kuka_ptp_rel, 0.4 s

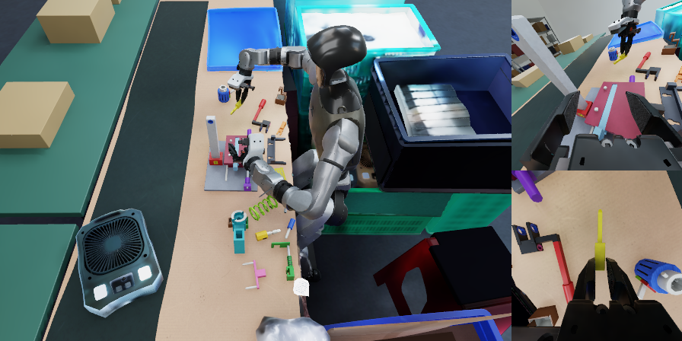R joints -28 -70 17 25 10 18 74, 268 -310 56, 22 33 -92, 84 -54 0, 13. L joints -45 57 -65 -12 -35 -9 -9, 272 -25 117, 38 -90 -21, -90 -30 -32, 68. Camera 260 737 948, -3 -61 -79, -100 5 0

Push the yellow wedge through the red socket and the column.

R: PTP_REL {A1 -6.39, A2 3.49, A3 3.84, A4 2.92, A5 -3.36, A6 -1.94, A7 2.14}
R: GRIP(0.0)
L: PTP_REL {A1 -0.08, A2 -2.31, A3 -1.75, A4 0.33, A5 4.96, A6 -0.16, A7 1.17}
L: GRIP(68.4)
